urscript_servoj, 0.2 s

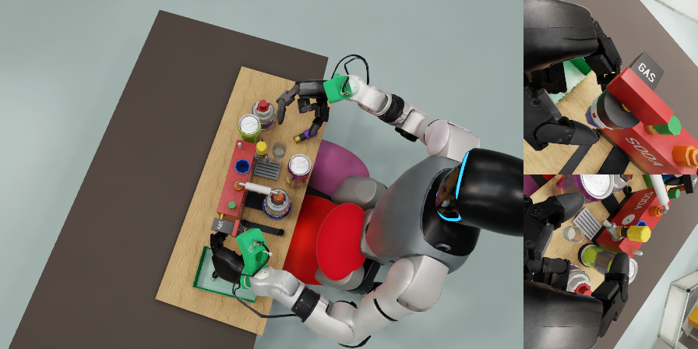R joints -11 -29 -5 -20 0 39 27, 314 -121 214, 6 87 -49, 98 3 18, 64, tips -2 47 135, -4 122 128, -42 41 60. L joints -20 39 -18 10 -14 27 -5, 358 146 123, 11 -78 -61, -99 -14 -1, 32, tips 3 -64 131, 0 -105 126, -42 -41 59. Camera 259 236 1110, 9 -24 -97, -93 -36 0
servoj([-0.1959, -0.5072, -0.0816, -0.3414, 0.0058, 0.6842, 0.4795]) # right
rq_move(80) # right
set_thumb([-0.002, 0.047, 0.135]) # right
set_index([-0.004, 0.122, 0.128]) # right
set_middle([-0.042, 0.041, 0.060]) # right
servoj([-0.3497, 0.6873, -0.3187, 0.1810, -0.2427, 0.4770, -0.0812]) # left
rq_move(167) # left
set_thumb([0.003, -0.064, 0.131]) # left
set_index([0.000, -0.105, 0.126]) # left
set_middle([-0.042, -0.041, 0.059]) # left

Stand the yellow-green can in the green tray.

servoj([-0.4076, -0.6278, 0.1726, -0.2017, -0.2002, 0.5162, 0.4722]) # right
rq_move(45) # right
set_thumb([-0.002, 0.045, 0.135]) # right
set_index([-0.004, 0.123, 0.129]) # right
servoj([-0.3444, 0.7152, -0.2933, 0.1578, -0.2537, 0.4918, -0.0963]) # left
rq_move(146) # left
